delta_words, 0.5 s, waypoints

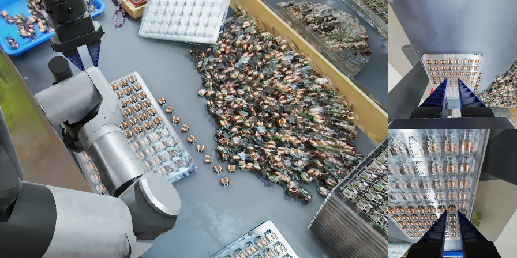R -237 869 496, -4 99 13, -88 3 -48, 27. L -261 787 676, 9 98 -15, 87 0 49, 27. Camera 914, 0 85 53, 100 0 0

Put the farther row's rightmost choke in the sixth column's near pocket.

R up 13 tipaway 0 close 2 L right 0 tipaway 0 close 1
